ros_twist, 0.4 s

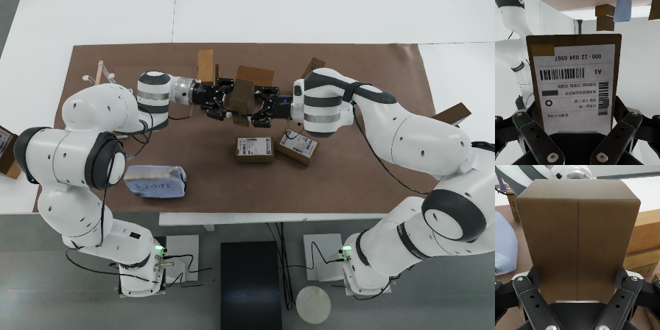R 428 21 243, 26 91 -31, 96 -27 0, 79. L 434 34 256, -24 -97 2, 97 -24 2, 88. Camera -140 10 1135, 37 1 -93, -1 -100 -1

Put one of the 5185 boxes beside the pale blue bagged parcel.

right_twist: {linear: {x: 0.000, y: 0.000, z: 0.000}, angular: {x: 0.00, y: 0.00, z: 0.00}}
right_gripper: {position: 0.038}
left_twist: {linear: {x: 0.000, y: 0.000, z: 0.000}, angular: {x: 0.00, y: 0.00, z: -0.01}}
left_gripper: {position: 0.088}
